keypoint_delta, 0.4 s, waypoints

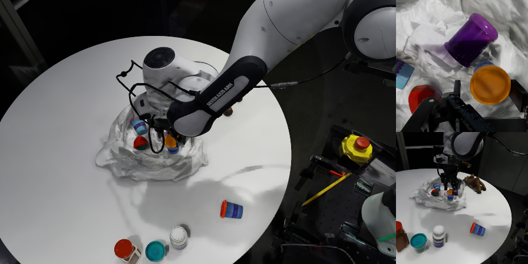R -88 805 501, -1 100 1, 86 2 -50, 63. Camera 866, 0 84 55, 100 0 0

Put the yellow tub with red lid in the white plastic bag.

R538441460508502511498499482
